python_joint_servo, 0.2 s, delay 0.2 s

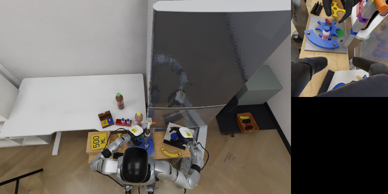R joints 24 -56 -18 17 0 -46 28, 262 -236 127, 13 74 -66, 96 7 27, 45, tips -19 93 191, -20 151 198, -18 100 111, -38 101 108, -57 105 101. L joints -5 37 -39 -17 43 2 -21, 250 -27 47, -19 -51 -84, 84 -53 13, 43, tips 10 93 193, 11 152 198, 12 102 112, 31 108 109, 50 113 101. Camera -126 -32 1278, 53 0 -85, 4 -100 2
right.servo_j([0.413, -0.970, -0.313, 0.292, 0.005, -0.798, 0.480])
right.gripper.move(0.045)
right.move_thumb(-0.019, 0.093, 0.191)
right.move_index(-0.020, 0.151, 0.198)
right.move_middle(-0.018, 0.100, 0.111)
right.move_ring(-0.038, 0.101, 0.108)
right.move_little(-0.057, 0.105, 0.101)
left.servo_j([-0.093, 0.645, -0.681, -0.296, 0.757, 0.031, -0.358])
left.gripper.move(0.043)
left.move_thumb(0.010, 0.093, 0.193)
left.move_index(0.011, 0.152, 0.198)
left.move_middle(0.012, 0.102, 0.112)
left.move_ring(0.031, 0.108, 0.109)
left.move_little(0.050, 0.113, 0.101)

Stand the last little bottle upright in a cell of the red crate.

right.gripper.move(0.050)
left.servo_j([-0.073, 0.593, -0.741, -0.248, 0.819, 0.032, -0.305])
left.gripper.move(0.052)
left.move_index(0.012, 0.152, 0.198)
